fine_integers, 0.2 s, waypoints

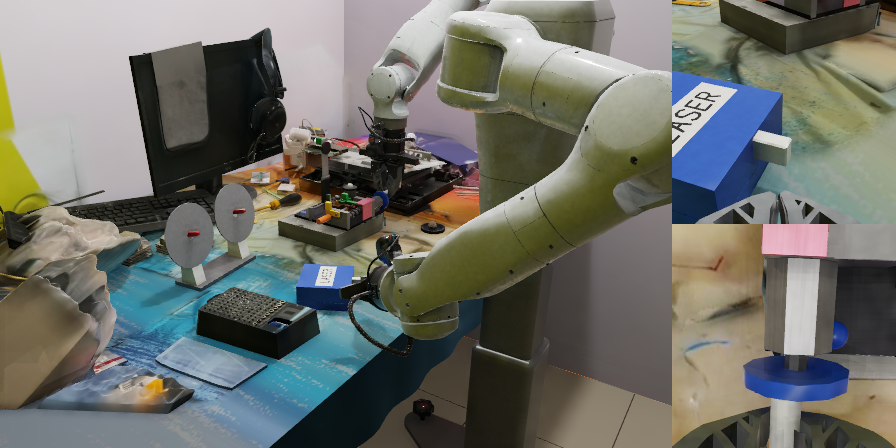R 356 -148 80, 1 3 -100, 100 -2 1, 11. L 150 239 58, 70 -59 -41, -64 -77 0, 0. Camera -335 999 522, 55 -75 -36, -81 -59 -1
35577,-14769,7953,-22297,-21913,-528,1098,14978,23932,5810,22228,-8066,14355,0

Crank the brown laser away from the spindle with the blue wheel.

34900,-14801,7673,-22323,-21929,-531,784,14910,23979,5735,22176,-8081,14281,0
